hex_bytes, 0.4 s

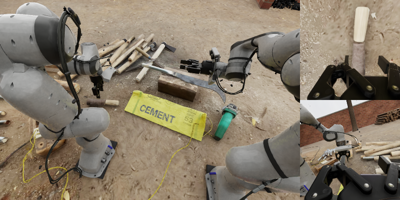R 179 515 630, -97 0 23, 22 31 92, 80. L -334 746 593, -5 98 -18, -4 -18 -98, 71. Camera 844, 1 81 59, 100 -1 0

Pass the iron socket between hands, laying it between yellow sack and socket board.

80080080080880180719680C7FE70080D80A800353
